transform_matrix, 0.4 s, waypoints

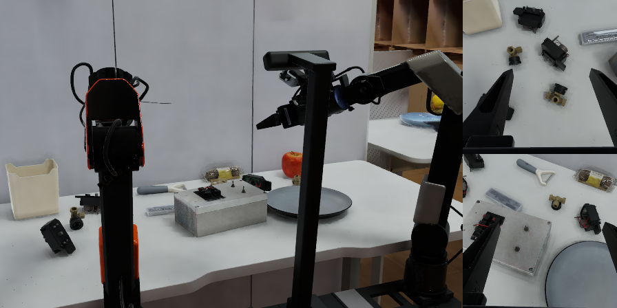R 299 -96 240, 81 43 -40, 47 -88 0, 94. L 285 288 210, 82 -11 -57, -16 -99 -5, 72. Camera -902 494 528, 89 -36 -26, -38 -93 0
right matrix: 0.358 0.467 0.808 0.299 0.188 -0.884 0.428 -0.096 0.914 -0.001 -0.405 0.240; gripper: 0.094
left matrix: 0.553 -0.163 0.817 0.285 -0.136 -0.985 -0.105 0.288 0.822 -0.053 -0.566 0.210; gripper: 0.072

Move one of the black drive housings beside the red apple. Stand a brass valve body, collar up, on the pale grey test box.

right matrix: 0.384 0.471 0.794 0.309 0.229 -0.882 0.413 -0.096 0.894 0.024 -0.446 0.233; gripper: 0.068
left matrix: 0.752 -0.272 0.600 0.313 -0.278 -0.957 -0.084 0.275 0.597 -0.104 -0.795 0.166; gripper: 0.048
